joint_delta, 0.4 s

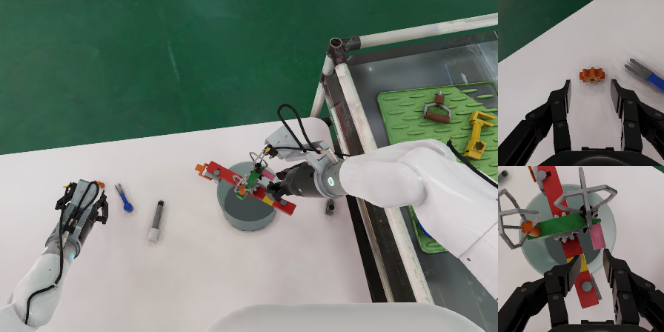R joints 102 -66 -89 61 88 53 -96, 561 -60 205, 31 36 -88, 68 -73 -5, 26. L joints -67 51 102 -50 37 -23 -22, 586 411 47, 75 10 -65, -20 -91 -37, 44. Camera 235 -3 1037, 40 1 -92, 2 -100 0

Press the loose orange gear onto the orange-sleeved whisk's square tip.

R500500500500500500500501 L503514499522501504498501
